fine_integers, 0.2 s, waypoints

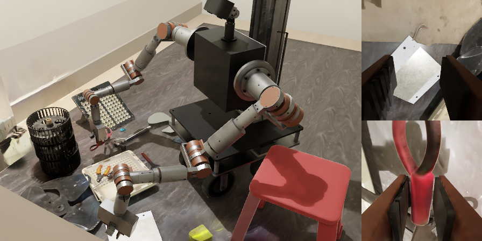R 604 -457 125, 3 1 -100, 6 -100 0, 18. L 761 294 257, 16 -23 -96, 58 -76 28, 35. Base. Camera 948 1195 1386, -39 -73 -56, -88 47 0
60424,-45704,12523,-31344,-947,-507,1842,76085,29374,25651,27159,9204,1217,3540,0,0,0

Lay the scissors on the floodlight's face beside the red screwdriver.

60015,-42146,14151,-31361,-894,-559,0,76058,29363,25646,27159,9193,1196,3502,1,0,-2
